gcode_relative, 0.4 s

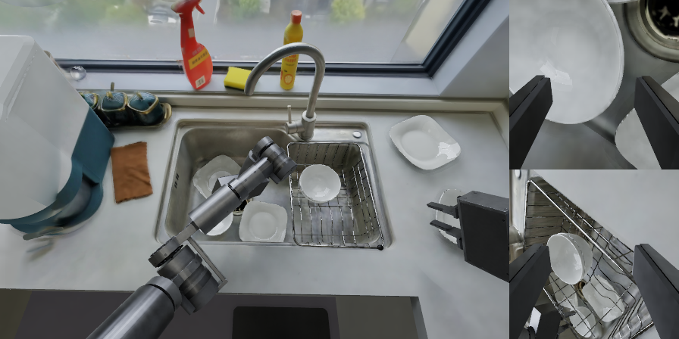R 432 -289 333, 59 28 -76, -68 -32 -65, 41. L 526 218 109, -17 34 -93, 39 -84 -38, 42. Camera 229 131 921, 47 1 -88, 2 -100 0

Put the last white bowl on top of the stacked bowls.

T1 G91 G1 X0.0 Y0.0 Z0.0 A0.0 B0.0 C0.0 S41.3
T2 G91 G1 X3.6 Y0.5 Z-36.0 A0.0 B0.0 C0.0 S42.3
